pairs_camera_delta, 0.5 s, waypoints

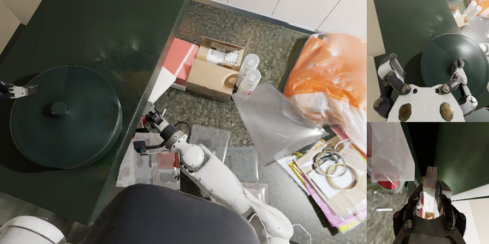R -141 -49 923, -71 -68 20, 0 -28 -96, 31. L -398 -120 631, 51 -44 74, 80 57 -20, 120. Camera 987, 0 -29 -96

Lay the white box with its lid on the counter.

R: position x=+50 y=+50 z=-19 rotation rx=-0.6 ry=+8.7 rz=+30.1 grip=-31
